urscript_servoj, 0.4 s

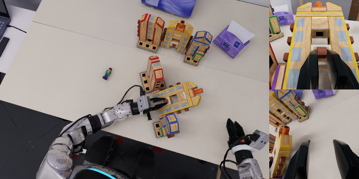R joints -18 -68 5 21 87 35 25, 370 -292 132, 84 39 -38, 16 -84 -52, 33. L joints -33 20 -48 27 -34 -18 -13, 355 -46 66, 62 -78 -4, -78 -62 -1, 13. Camera 137 -22 857, 26 12 -96, 43 -90 0
servoj([-0.3202, -1.1952, 0.0861, 0.3658, 1.5178, 0.6058, 0.4319]) # right
rq_move(153) # right
servoj([-0.5714, 0.3523, -0.8437, 0.4677, -0.5900, -0.3121, -0.2294]) # left
rq_move(215) # left

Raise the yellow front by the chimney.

servoj([-0.3991, -1.0433, 0.0747, 0.3009, 1.7058, 0.6902, 0.1816]) # right
rq_move(157) # right
rq_move(255) # left
